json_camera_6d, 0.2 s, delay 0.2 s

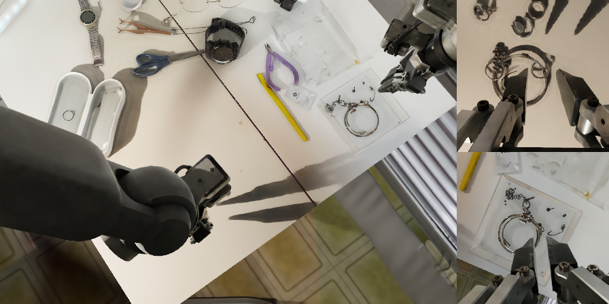R 271 -115 848, -25 19 95, 40 -87 28, 14. L -53 107 831, 11 13 98, 65 74 -17, 28. Camera 866, 6 -27 -96
{"right": {"position": [0.271, -0.115, 0.848], "rotation": [-0.880, -0.454, -0.142, 0.405, -0.871, 0.277], "gripper": 0.014}, "left": {"position": [-0.053, 0.107, 0.831], "rotation": [0.755, -0.656, 0.005, 0.646, 0.743, -0.174], "gripper": 0.028}}

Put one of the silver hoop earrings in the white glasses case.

{"right": {"position": [0.271, -0.115, 0.848], "rotation": [-0.879, -0.455, -0.142, 0.405, -0.871, 0.278], "gripper": 0.014}, "left": {"position": [-0.056, 0.113, 0.853], "rotation": [0.754, -0.657, 0.008, 0.648, 0.742, -0.171], "gripper": 0.029}}
